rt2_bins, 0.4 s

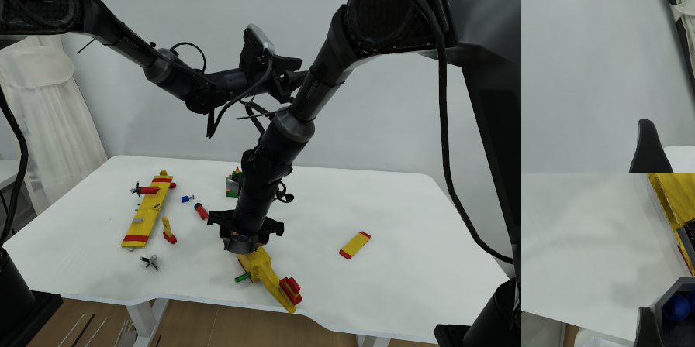R 221 30 91, 14 27 -95, 14 -96 -25, 46. L 423 -77 398, 47 -87 11, -80 -48 -37, 40. Camera -175 -57 511, 85 9 -52, 11 -99 0

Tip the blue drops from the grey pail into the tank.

0 129 132 129 139 171 104 255 128 128 128 128 128 128 151
